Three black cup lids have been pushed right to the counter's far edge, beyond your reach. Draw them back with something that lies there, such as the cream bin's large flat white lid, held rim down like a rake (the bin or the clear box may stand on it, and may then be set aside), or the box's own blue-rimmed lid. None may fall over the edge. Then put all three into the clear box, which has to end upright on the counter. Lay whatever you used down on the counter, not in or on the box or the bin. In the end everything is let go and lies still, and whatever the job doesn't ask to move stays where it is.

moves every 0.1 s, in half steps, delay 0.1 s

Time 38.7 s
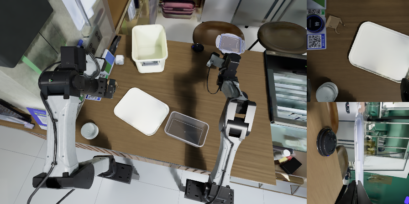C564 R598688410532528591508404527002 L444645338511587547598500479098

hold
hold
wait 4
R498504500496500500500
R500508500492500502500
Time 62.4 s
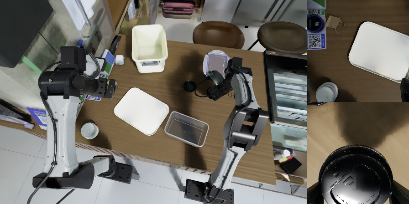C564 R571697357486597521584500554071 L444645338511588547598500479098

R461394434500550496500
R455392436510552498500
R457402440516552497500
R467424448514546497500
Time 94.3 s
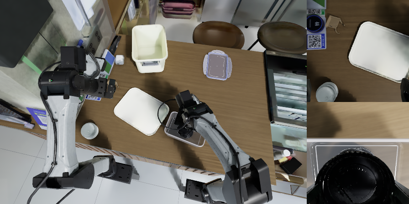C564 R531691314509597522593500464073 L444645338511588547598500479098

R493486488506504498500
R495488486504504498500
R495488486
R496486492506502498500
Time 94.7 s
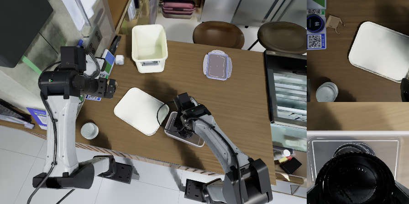C564 R530692312510597520593498464073 L444645338511588547598500479098

R496482496506502498500
R498478500508502500500
R498478502508502500500
R498478500508502500500
R498478500508502500500
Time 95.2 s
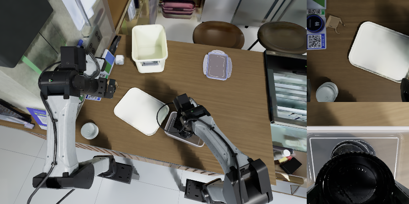C564 R530692312510597520593498464073 L444645338511588547598500479098

R496482502508502500500
R498488502
R500494502
R500496502
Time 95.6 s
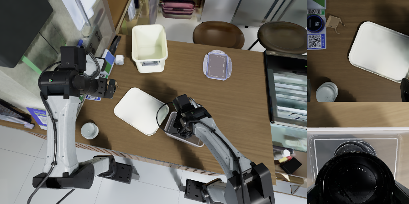C564 R530691312510597523593499463073 L444645338511588547598500479098

R498496504
R498496502
R498496502
R498496502
R498498502
R498498504
hold
R498510502
R496520502
R492546500
R494572492
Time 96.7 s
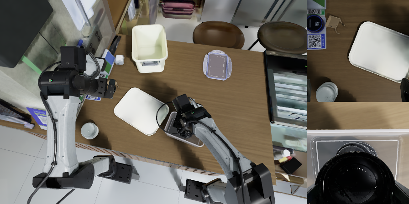C564 R529691313509596527593502464073 L444645338511588547598500479098

R499580484492502496500
R503576482488502495500
R505560486490502494500
R505546488492502496500
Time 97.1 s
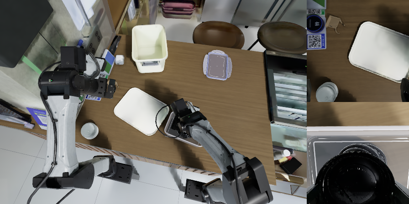C564 R528699313509596526593501463073 L444645338511588547598500479098

R507534488492502496500
R507530488492500496500
R505528488492500496526
R505528488492500496526
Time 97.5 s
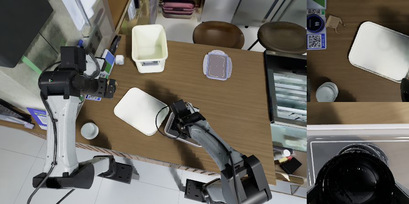C564 R528700313509596526593501463084 L444645338511588547598500479098

R505528488492500496514
R505528488492500496500
R506524490494500496500
R504512496
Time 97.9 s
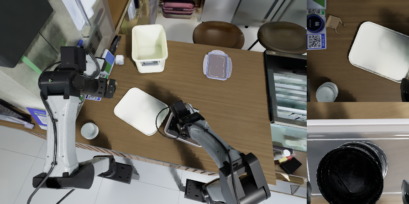C564 R528703311510597523593499463098 L444645338511588547598500479098

R502496500
R500484500
R500454500502500500500
R496424504506500502500
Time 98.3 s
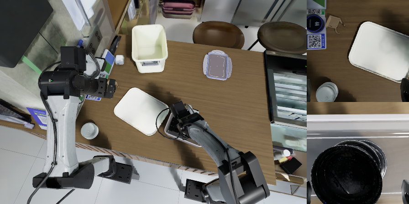C564 R529704309512597519593496463098 L444645338511588547598500479098

R489386515512500505500
R485364517516500507500
R485368511514502507500
R484384505512502505500
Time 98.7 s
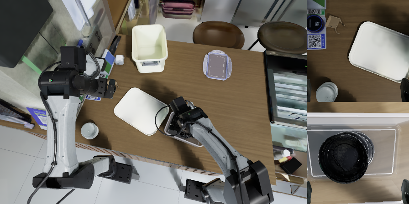C564 R529688308512597519593495464098 L444645338511588547598500479098

R486412505510502506500
R488432507510502506500
R492452506510502506500
R494464506510502506500
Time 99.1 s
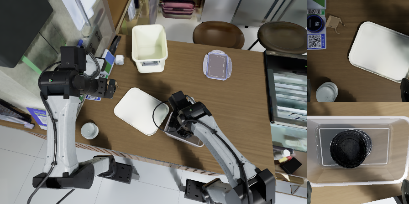C564 R527679308512597520593496464098 L444645338511588547598500479098

R496470506510502504500
R496470506510500504500
R498470506510500504500
R498470506508500504500
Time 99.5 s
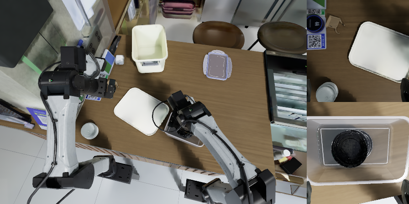C564 R527679308512597520593496463098 L444645338511588547598500479098

R498474506508500504500
R498486506
R500496502
hold
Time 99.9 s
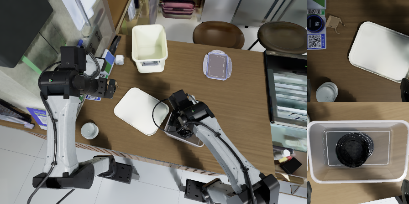C564 R527676308511597524593499463098 L444645338511588547598500479098

hold
hold
hold
hold
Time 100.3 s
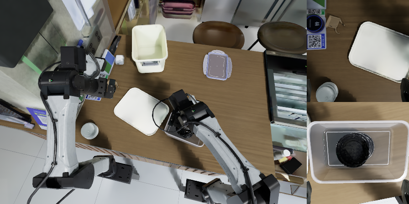C564 R527675308511597524593499463098 L444645338511588547598500479098

hold
hold
hold
hold
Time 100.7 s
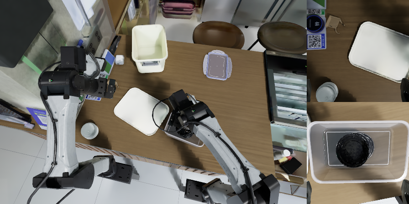C564 R527675308511597524593499463098 L444645338511588547598500479098

hold
hold
hold
hold
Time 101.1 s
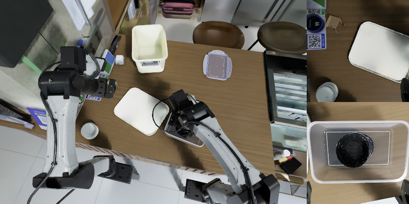C564 R527675308511597524593499463098 L444645338511588547598500479098

done
